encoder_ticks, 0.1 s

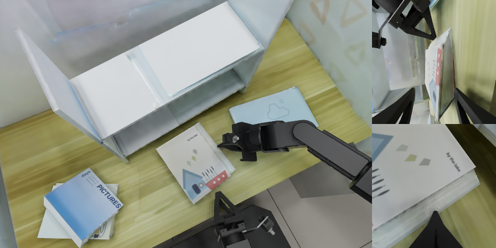R joints -18 24 33 -67 -5 43 15, 420 -114 17, 34 63 -70, 92 -38 11, 0. L joints -4 -7 -59 77 -79 12 -47, 293 -34 46, 96 -15 -25, -24 4 -97, 55. Camera 310 53 704, 30 -14 -94, -43 -90 0
1840,2318,2427,1281,1992,2541,2216,0,1999,1967,1382,2921,1149,2182,1517,55

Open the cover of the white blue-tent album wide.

1841,2315,2429,1284,1992,2542,2223,0,2006,2001,1369,2873,1122,2216,1512,54
